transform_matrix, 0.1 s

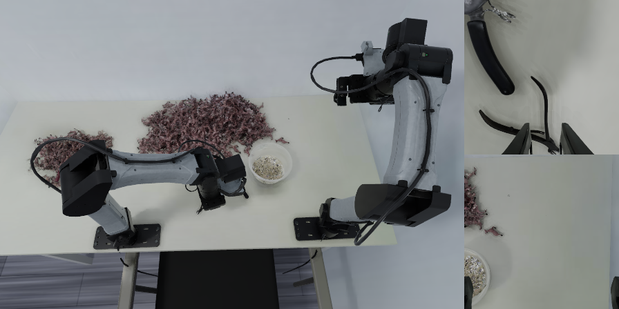R 270 -352 304, 47 1 -88, 0 -100 -1, 98. L 93 43 44, 1 -1 -100, -96 -27 0, 22. Camera -179 -17 837, 48 -1 -88, -4 -100 -1
right matrix: 0.880 -0.004 0.474 0.270 -0.009 -1.000 0.010 -0.352 0.474 -0.013 -0.880 0.304; gripper: 0.098
left matrix: 0.269 -0.963 0.006 0.093 -0.963 -0.269 -0.008 0.043 0.009 -0.003 -1.000 0.044; gripper: 0.022

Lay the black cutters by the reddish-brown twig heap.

left matrix: 0.265 -0.964 0.001 0.092 -0.964 -0.265 0.011 0.047 -0.010 -0.004 -1.000 0.038
